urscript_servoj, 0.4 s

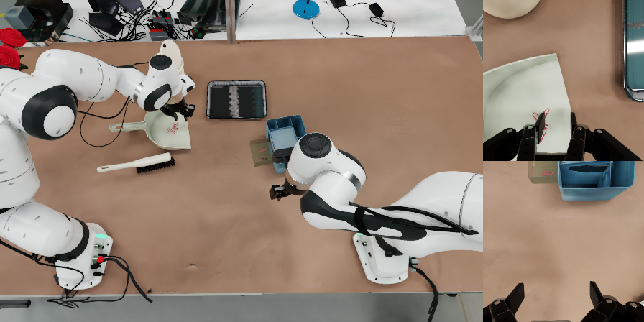R joints 39 -32 33 -161 24 131 42, 113 -196 186, 0 -1 -100, 19 -98 1, 88. L joints -27 29 -7 -120 8 149 -33, 504 213 45, 3 0 -100, -9 -100 0, 39. Camera -192 -29 1141, 41 -1 -91, -2 -100 0
servoj([0.6882, -0.5555, 0.5784, -2.8124, 0.4180, 2.2843, 0.7377]) # right
rq_move(2) # right
servoj([-0.4738, 0.4998, -0.1192, -2.0914, 0.1398, 2.5966, -0.5825]) # left
rq_move(143) # left

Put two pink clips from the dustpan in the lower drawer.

rq_move(0) # right
servoj([-0.4298, 0.4991, -0.1319, -2.1185, 0.1123, 2.5859, -0.5450]) # left
rq_move(144) # left
